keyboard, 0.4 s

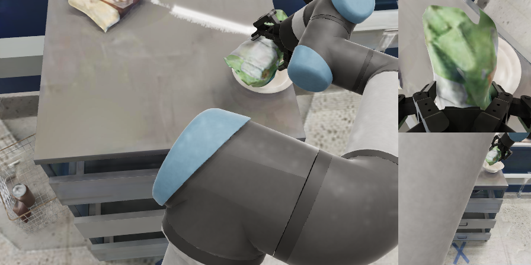R 153 814 688, -37 86 34, 64 50 -58, 76. Camera 929, 0 86 51, 100 0 0

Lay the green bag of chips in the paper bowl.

> d1 f27 w1
